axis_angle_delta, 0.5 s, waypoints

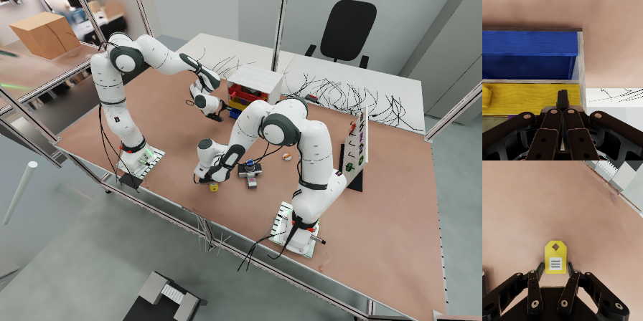R 21 6 10, 0 0 -100, -55 83 0, 59. L 510 155 156, 76 -4 -65, 5 100 -1, 0. Camera -466 -403 1069, 53 25 -81, 43 -90 0

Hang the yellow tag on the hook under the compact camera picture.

right position: 0.1 -0.1 0.0; rotation: -0.32 0.62 0.72 0.7; gripper: 1.8
left position: 0.0 0.0 0.0
